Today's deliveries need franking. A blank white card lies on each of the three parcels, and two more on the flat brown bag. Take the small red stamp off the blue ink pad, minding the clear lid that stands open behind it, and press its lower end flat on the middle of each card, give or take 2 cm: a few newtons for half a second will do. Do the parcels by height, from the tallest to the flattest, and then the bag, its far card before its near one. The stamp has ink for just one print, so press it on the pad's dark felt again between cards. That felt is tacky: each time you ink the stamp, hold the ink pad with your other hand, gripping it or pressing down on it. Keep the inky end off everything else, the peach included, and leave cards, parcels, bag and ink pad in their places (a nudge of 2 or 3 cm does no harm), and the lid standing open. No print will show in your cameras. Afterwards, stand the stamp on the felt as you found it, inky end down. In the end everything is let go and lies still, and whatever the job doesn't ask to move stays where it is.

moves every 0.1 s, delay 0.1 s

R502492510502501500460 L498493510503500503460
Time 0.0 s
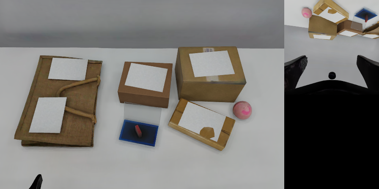C559 R563634279479544587403504475100 L425637286507547588400500508100

R505485520503503501460 L496485521505501506460
R506471541507504502460 L496470541512502512460
R506461557510504502472 L495458557517503517460
R498456569513502501485 L502453569521507521460
R490455574514499500495 L508452574523509524465
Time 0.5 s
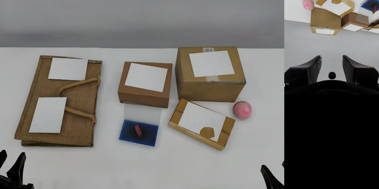C559 R565628292482540590403505478041 L424628299503537593401487509027

R476462574514495500500 L521459575524514525481
R465468572514492500500 L533466574524517526500
R451481566512488500500 L547481569523521524500
R443491561510486500500 L557493564521523522500
R435504551507483500500 L565510553518526517500
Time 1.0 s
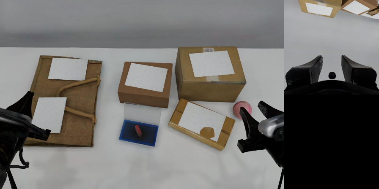C559 R553619321473528592405509469038 L434616329515512598415451519000

R432513543504482501500 L568522544515527514500
R431524533501482501500 L567537532509527509500
R431532526498482501500 L565549523505526506500
R435543516495482500500 L556558513499522503500
R438548511493483499500 L549565507495520502500
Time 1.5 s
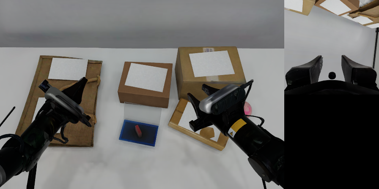C559 R526633337452531582416510447038 L459633346547508588436435540000

R446556504491485497500 L538571500489515502500
R452561499489487496500 L531575496486512502500
R460567494487490493500 L523578491482508503500
R467569490486491492500 L517580487480506505500
R473568487486493491500 L512577482480505505500
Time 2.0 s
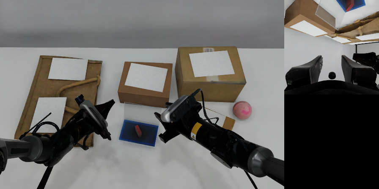C559 R507660336441550564428505431038 L472665346561527575448443563000

R478566485487493491500 L509575479480504505500
R483554486490494492500 L507561479483504504500
R487544488492495494500 L506549480486503504500
R490523494496497497500 L504528487492502502500
R492508499 L504513493496501500500
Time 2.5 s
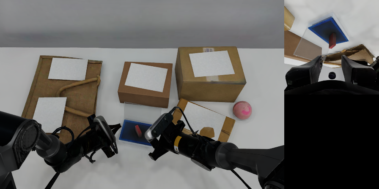C559 R501686329445568549435501424038 L474691338561549562454458578000

R494499502 L503505497
R495498503 L502502498
R496498502 L502501498
R496498502 L503501498
R497498502 L502501499
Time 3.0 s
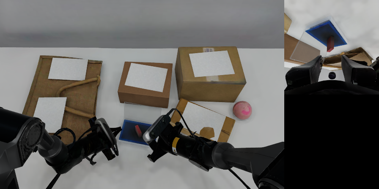C559 R500687328445568548436501424038 L474693337561551561455459579000

R498498502
R499499501
hold
hold
hold
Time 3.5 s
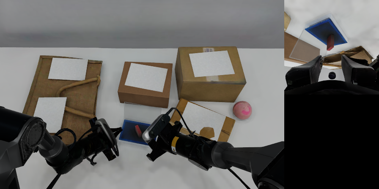C559 R500687329444568548436501423038 L475693337562550561455460580000

R493507507 L501510503498500501500
R487513514 L502520505496500502500
R479523523499500500500 L504529508495500502500
R475531528 L504532509495500502500
R478532525498501499500 L503528506495500502500
R483530519 L501523504496500502500
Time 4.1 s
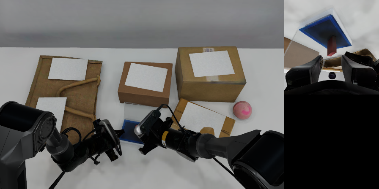C559 R493695337444568547436500423038 L476703338561554557455464582000

R490524512 L499518500496500503500
R495520507498500499500 L497517497495500504500
R498511503 L495516495495500505500
R499504502 L494516494495500505500
L494515495495500505500
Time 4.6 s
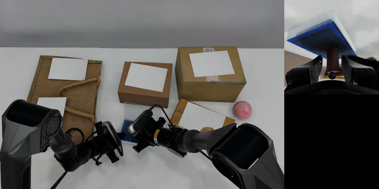C559 R489704340445570545436499423038 L476708338560558555456466583000

L495514495495500505500
L495514495495500504500
L495514495495500504500
L495514495495500504500
L495514495495500505500
L495512496496500504500
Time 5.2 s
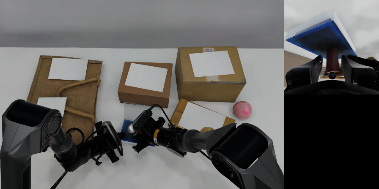C559 R488704340445570545436499423038 L476708338560558555456467583000

L495512495496500504500
L495512495496500504500
L495512495496500504500
L495512496496500504500
L495512496496500504500
L495511496496500504500
L495511495496500504500
L495512495496500504500
L495512495496500504500
R500500500500501499462 L495512495496500504500
R500500500500500499462 L495511495496500504500
R500501499500500499477 L495511495496500504500
R500500499500500500491 L495512495496500504500
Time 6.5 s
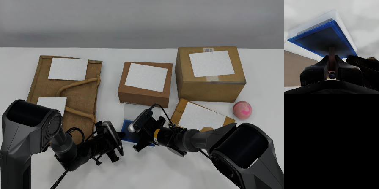C559 R489704341445570545436499423010 L476708338560558555456466583000

R500500499500500500491 L495512495496500504500
R500500499500500500491 L495511495496500504500
L495511495496500504500
L495512495496500504500
R503505497499500498491 L495512495496500504500
R505510495498500497491 L495511495496500504500
R507514494497500496491 L495511495496500504500
R509518492495500495491 L495512495496500504500
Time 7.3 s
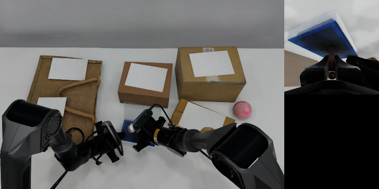C559 R489704341445570546436500423010 L476708338560558555456466583000

R509517492496500495491 L495512495496500504500
R509516493496501495491 L495511495496500504500
R509516493496501495491 L495511495496500504500
R509516492496500495491 L495512495496500504500
R509517492496500495491 L495512495496500504500
R509517492496500495491 L495511495496500504500
R503503497499500499491 L495511495496500504500
R497489501502500503491 L495512495496500504500
R495462504506500506491 L495512495496500504500
R494437507510500509491 L495511495496500504500
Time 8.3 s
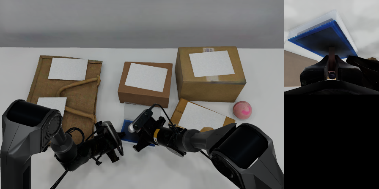C559 R489704340446571546436500423010 L476708338560558555456466583000

R493412512514501513491 L495511495496500504500
R491397517517501516491 L495512495496500504500
R505400526516506513491 L495512495496500504500
R520406533514511510491 L495511495496500504500
R540429545507518505491 L495511495496500504500
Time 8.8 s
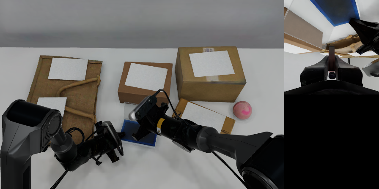C559 R490677345441558556433504426010 L476708338560558555456466583000

R552444555503522501491 L495512495496500504500
R562463560498524499491 L495512495496500504500
R566474559495524499491 L495511495496500504500
R569480558494523500491 L495511495496500504500
R569485557494523501491 L495512495496500504500
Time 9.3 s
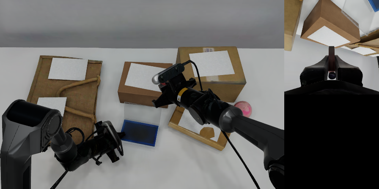C559 R513665365464564568414505450010 L476708338560558555456466583000

R569486556496521503491 L495512495496500504500
R570485556499520504491 L495511495496500504500
R569480555504518504491 L495511495496500504500
R568477555507517504491 L495512495496500504500
R557480547508514503491 L495512495496500504500
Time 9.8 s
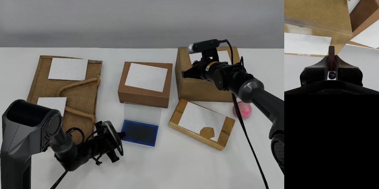C559 R542667385484571569403501477010 L476708338560558555456466583000

R548485539508511502491 L495511495496500504500
R528486525507506502491 L495511495496500504500
R513484516507503501491 L495512495496500504500
R505480511507501501491 L495512495496500504500
R502477510507501501491 L495512495496500504500
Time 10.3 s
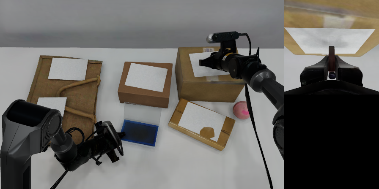C559 R556669394491570571401500488010 L476708338560558555456466583000

R501477510507501501491 L495511495496500504500
R502478510507501501491 L495511495496500504500
R502481508506501501491 L495512495496500504500
R502485506505500501491 L495512495496500504500
R501488504504500500491 L495511495496500504500
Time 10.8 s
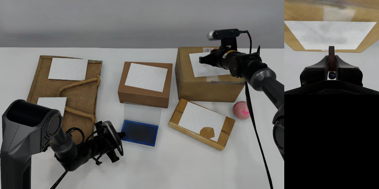C559 R556666396491568573401500488010 L476708338560558555456466583000

R501492502 L495512495496500504500
R500495501 L495512495496500504500
L495511495496500504500
L495511495496500504500
L495512495496500504500
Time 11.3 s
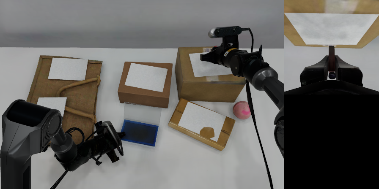C559 R557664397491566575401500488010 L476708338560558555456466583000

R500510500498500500491 L495512495496500504500
R500519500496500500491 L495511495496500504500
R500525500495500500491 L495511495496500504500
R500531499494500500491 L495512495496500504500
R500533497493500499491 L495512495496500504500
R501532495493500499491 L495511495496500504500
R501531492492500499491 L495511495496500504500
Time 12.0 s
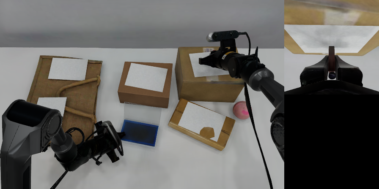C559 R557670397491569572401500488010 L476708338560558555456466583000

R501531490491500499491 L495512495496500504500
R501526490492500499491 L495511495496500504500
R501522491493500499491 L495511495496500504500
R501522491493500499491 L495512495496500504500
R501522491493500499491 L495512495496500504500
R501522491493500499491 L495512495496500504500
R501522491493500499491 L495511495496500504500
R501521491493500499491 L495511495496500504500
R501520492494500499491 L495512495496500504500
R500504498499500500491 L495512495496500504500
R499490503503500501491 L495511495496500504500
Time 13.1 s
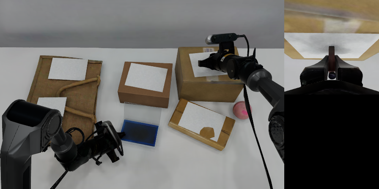C559 R557673396492570571401500488010 L476708338560558555456466583000

R498463504509500501491 L495511495496500504500
R496437505514499502491 L495512495496500504500
R477422501521496504491 L495512495496500504500
R457408501529492505491 L495511495496500504500
R435419493530488507491 L495511495496500504500
R421434485529485508491 L495512495496500504500
R418452473525484508491 L495512495496500504500
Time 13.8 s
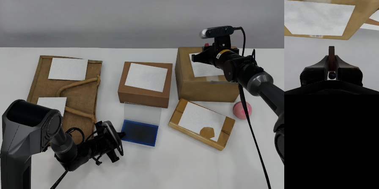C559 R544656394483556581402500480010 L476708338560558555456466583000

R421462466522484508491 L495511495496500504500
R426472459518484507491 L495512495496500504500
R431477455515484507491 L495512495496500504500
R437486450511484506491 L495511495496500504500
R442493447508484505491 L495511495496500504500
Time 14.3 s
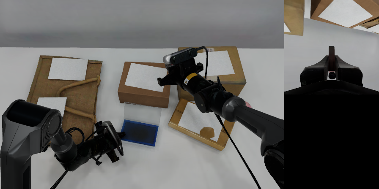C559 R513658376461545580410499456010 L476708338560558555456466583000

R450503446504485503491 L495512495496500504500
R455510445502486501491 L495512495496500504500
R463520447499487499491 L495511495496500504500
R469527451497488497491 L495511495496500504500
R478539462495491496491 L495512495496500504500
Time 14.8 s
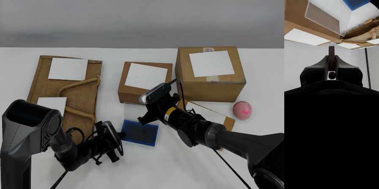C559 R495673351448553567421499438010 L476708338560558555456466583000

R484548473493493494491 L495512495496500504500
R490545486495496495491 L495511495496500504500
R492539494496498497491 L495512495496500504500
R493523501499499499491 L495512495496500504500
R491509506502500502491 L495511495496500504500
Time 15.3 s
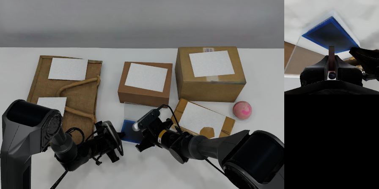C559 R495699338453571552426500433010 L476708338560558555456466583000

R487497509504500504491 L495511495496500504500
R486493511505500505491 L495512495496500504500
R487495510504500504491 L495512495496500504500
R490499508503500503491 L495512495496500504500
R494503504501500501491 L495511495496500504500
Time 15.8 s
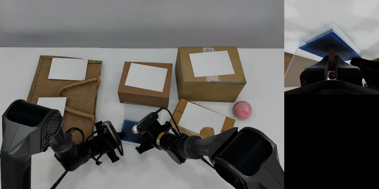C559 R494704339453572552426500433010 L476708338560558555456466583000

R498507500499500499491 L495512495496500504500
R501510497498500498491 L495512495496500504500
R504514494497500497491 L495511495496500504500
R503513495497500497491 L495511495496500504500
R503512495497500497491 L495512495496500504500
R503512495497500497491 L495512495496500504500
R503512495497500497491 L495512495496500504500
R503512495497500497491 L495511495496500504500
R503512495497500498491 L495512495496500504500
R498501500500500500491 L495512495496500504500
R493490504503500503491 L495511495496500504500
R491466507507500506491 L495512495496500504500
R490441511510500509491 L495512495496500504500
R489420519512501511491 L495511495496500504500
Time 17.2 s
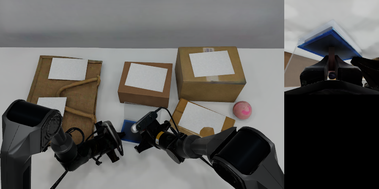C559 R493703339453571552426500433010 L476708338560558555456466583000

R485402528514502514491 L495511495496500504500
R488401542512505512491 L495512495496500504500
R492404553510507509491 L495512495496500504500
R499417565506509505491 L495511495496500504500
R505428572503511502491 L495511495496500504500
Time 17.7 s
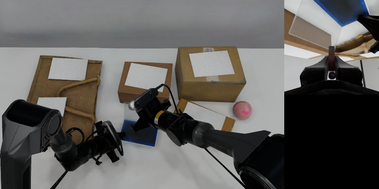C559 R491677352451564560423500437010 L476708338560558555456466583000

R510446579501511501491 L495512495496500504500
R513464582501511501491 L495512495496500504500
R511488576503509502491 L495511495496500504500
R508504569504508503491 L495511495496500504500
R503514547503505503491 L495512495496500504500
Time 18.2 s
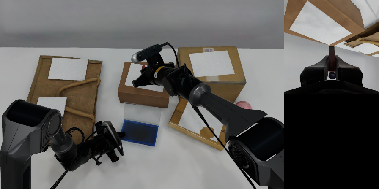C559 R496670382463568564414500450010 L476708338560558555456466583000

R500518528502503502491 L495512495496500504500
R497501515503501502491 L495511495496500504500
R495484511506500503491 L495511495496500504500
R494471511508500505491 L495511495496500504500
R494467512509500505491 L495512495496500504500
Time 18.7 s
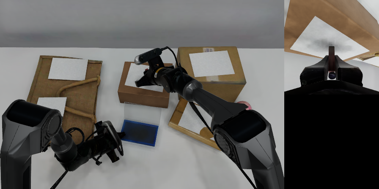C559 R498685388467573560412500452010 L476708338560558555456466583000

R494467512509500505491 L495512495496500504500
R494466512509500505491 L495511495496500504500
R495470510508500505491 L495511495496500504500
R496476508506500504491 L495512495496500504500
R498486505503500502491 L495512495496500504500
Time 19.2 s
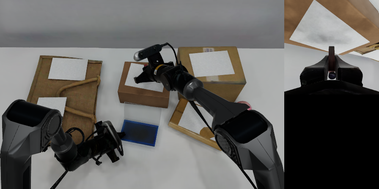C559 R497679391465568564412500452010 L476708338560558555456466583000

R500495502 L495511495496500504500
L495511495496500504500
R500502498 L495511495496500504500
R500502498 L495512495496500504500
R500502498 L495512495496500504500
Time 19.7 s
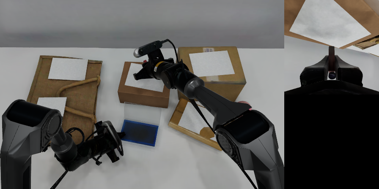C559 R496677392464566566412500452010 L476708338560558555456466583000

R500502499 L495511495496500504500
R500502499 L495511495496500504500
R500502499 L495512495496500504500
L495512495496500504500
L495511495496500504500
L495511495496500504500
R500510500499500499491 L495512495496500504500
R500519500497500499491 L495512495496500504500
R500525500497500498491 L495511495496500504500
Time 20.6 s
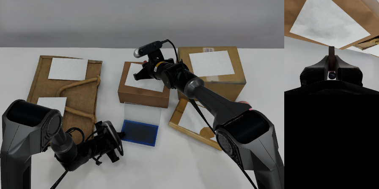C559 R497677392464567566412500452010 L476708338560558555456466583000

R500530499496500498491 L495512495496500504500
R501530498495500497491 L495512495496500504500
R502528497495500497491 L495511495496500504500
R503526495495500497491 L495511495496500504500
R504526493494500497491 L495512495496500504500
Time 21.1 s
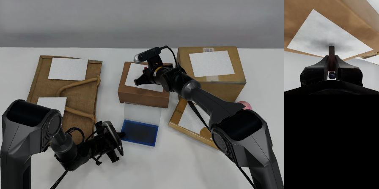C559 R497686391466571562412500452010 L476708338560558555456466583000

R503522494495500497491 L495512495496500504500
R503521494496500497491 L495511495496500504500
R503520494496500497491 L495512495496500504500
R503519494496500498491 L495512495496500504500
R503520494496500498491 L495511495496500504500
R503520494496500497491 L495511495496500504500
R503518495496500498491 L495511495496500504500
R502517495496500498491 L495512495496500504500
R500502499500500500491 L495512495496500504500
R497488504503500502491 L495511495496500504500
R493461502508500505491 L495511495496500504500
R490435499513499508491 L495512495496500504500
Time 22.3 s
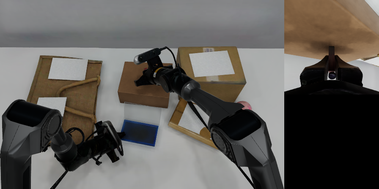C559 R497687391467571562412500453010 L476708338560558555456466583000

R481416485520496512491 L495512495496500504500
R471399475527493516491 L495511495496500504500
R466407456529490518491 L495511495496500504500
R467425440527488518491 L495512495496500504500
R477462432518489513491 L495512495496500504500
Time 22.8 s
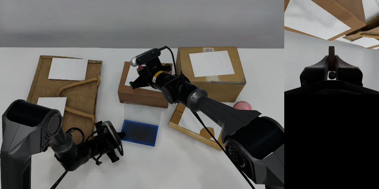C559 R491668379454554570416499446010 L476708338560558555456466583000

R485489431511489508491 L495511495496500504500
R494513439503491502491 L495511495496500504500
R502527448498493498491 L495512495496500504500
R505536459494495495491 L495512495496500504500
R506541465493496494491 L495512495496500504500
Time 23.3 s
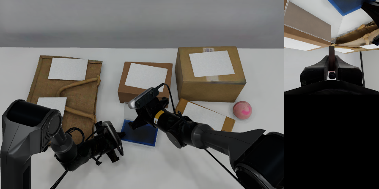C559 R489679350446555563424499435010 L476708338560558555456466583000

R503539477494497494491 L495511495496500504500
R502537485495498495491 L495511495496500504500
R499523494498499498491 L495512495496500504500
R496512500500500500491 L495512495496500504500
R493503504502500502491 L495511495496500504500
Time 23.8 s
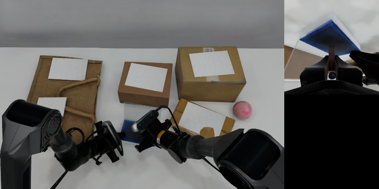C559 R494701339452571552426500433010 L476708338560558555456466583000

R491498507503500503491 L495511495496500504500
R490496508503500503491 L495511495496500504500
R491499507502500502491 L495512495496500504500
R495503504501500500491 L495512495496500504500
R499507500499500499491 L495511495496500504500
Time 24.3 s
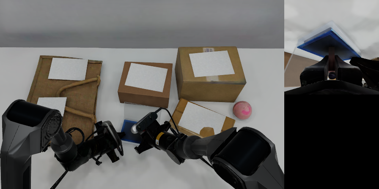C559 R493704339453571552426500433010 L476708338560558555456466583000

R503511497498500497491 L495511495496500504500
R505515494496500496491 L495512495496500504500
R504514494496500496491 L495512495496500504500
R504512495497500497491 L495511495496500504500
R504512495497500497491 L495511495496500504500
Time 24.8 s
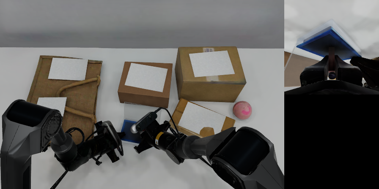C559 R493704340452571552426500433010 L476708338560558555456466583000

R504513495497500497491 L495512495496500504500
R504512495497500497491 L495512495496500504500
R504512495497500497491 L495511495496500504500
R499502499499500499491 L495512495496500504500
R494491504502500502491 L495512495496500504500
R494467505506500506491 L495511495496500504500
R494443506509500509491 L495511495496500504500
R499422509512501511491 L495512495496500504500
R502405516516503515491 L495512495496500504500
R524417524516508513491 L495511495496500504500
R546434529514512511491 L495511495496500504500
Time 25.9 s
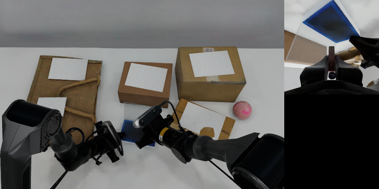C559 R494687341448563558425500434010 L476708338560558555456466583000

R563457531510516507491 L495512495496500504500
R570472531507518505491 L495512495496500504500
R571485526505518503491 L495511495496500504500
R572491521504518501491 L495511495496500504500
R569497515502517500491 L495512495496500504500
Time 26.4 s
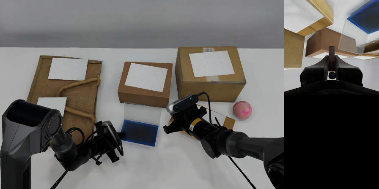C559 R522682349463560570411499454010 L476708338560558555456466583000

R567500510501517500491 L495512495496500504500
R553502507501514500491 L495511495496500504500
R540504506500510500491 L495511495496500504500
R521497508503506500491 L495512495496500504500
R509491509505503501491 L495512495496500504500
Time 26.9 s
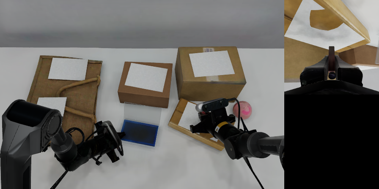C559 R546690349479568571404499473010 L476708338560558555456466583000

R501486509506501501491 L495512495496500504500
R500484510506500502491 L495511495496500504500
R500484510506500502491 L495511495496500504500
R500484510507501502491 L495512495496500504500
R498485509506500501491 L495512495496500504500
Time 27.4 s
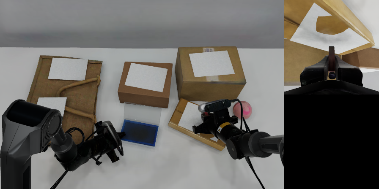C559 R548691349481568571404500474010 L476708338560558555456466583000

R498487507505500501491 L495511495496500504500
R499491505503500501491 L495511495496500504500
R499494504 L495512495496500504500
R499496503 L495512495496500504500
R500498502 L495511495496500504500
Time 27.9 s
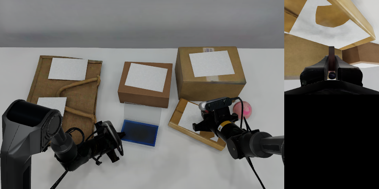C559 R547688350480565573404500474010 L476708338560558555456466583000

L495511495496500504500
L495512495496500504500
L495511495496500504500
R500510500498500499491 L495511495496500504500
R500521500495500498491 L495512495496500504500
R500528499493500498491 L495512495496500504500
R500531497492500498491 L495511495496500504500
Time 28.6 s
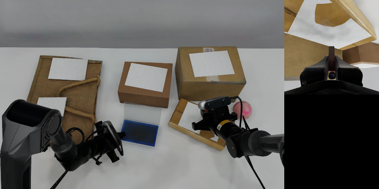C559 R547690351480566573404500474010 L476708338560558555456466583000

R502529492491500497491 L495512495496500504500
R503528488491500497491 L495512495496500504500
R504527484490500497491 L495511495496500504500
R505528482489500497491 L495511495496500504500
R504522484490500497491 L495512495496500504500
